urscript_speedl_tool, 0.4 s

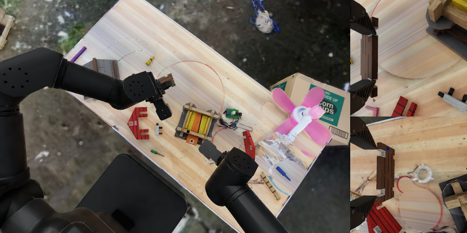R 225 871 -71, 20 96 -18, 65 0 76, 91. L -74 889 284, 7 93 36, -91 21 -36, 87. Camera 985, 0 98 18, 100 0 0

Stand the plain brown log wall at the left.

speedl(in_tool([0.000, 0.000, 0.000, 0.00, 0.00, 0.00]), a=5) # right
rq_move(40) # right
speedl(in_tool([0.062, -0.039, -0.071, 0.00, 0.49, -0.50]), a=5) # left
rq_move(145) # left
